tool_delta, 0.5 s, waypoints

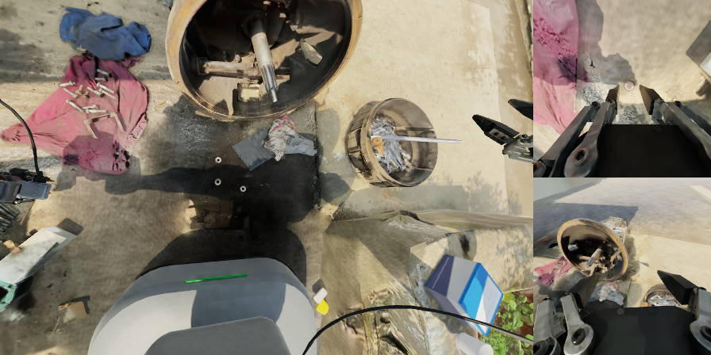R 460 222 139, -30 57 77, 93 0 36, 101. L -505 739 2, -1 100 -2, -17 -2 -98, 35. Camera 759, 24 97 5, 97 -24 0

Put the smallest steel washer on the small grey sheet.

L499502508500500500501
